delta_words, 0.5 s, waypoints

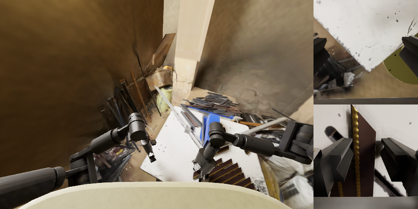R 263 727 261, 0 100 0, -38 0 92, 35. L -34 645 337, 16 98 7, 40 0 -92, 78. Base. Camera 840, 0 60 80, 100 -1 0

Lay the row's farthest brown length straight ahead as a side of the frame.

R down 7 tipaway 0 close 17 L tipaway 0 B500500500
